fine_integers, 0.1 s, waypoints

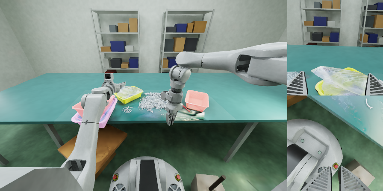R 271 -150 83, 0 0 -100, 58 -82 0, 16. L 518 232 259, 98 1 -22, 1 -100 0, 119. Base. Camera -237 26 586, 87 0 -50, 0 -100 0
27143,-15013,8333,-29942,-9479,-29,1588,51799,23221,25893,-24484,-101,-19637,11851,0,0,0

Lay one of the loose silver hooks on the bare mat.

27130,-14891,8250,-29920,-9413,-85,1787,51802,23227,25848,-24654,-100,-19424,11829,484,36,7
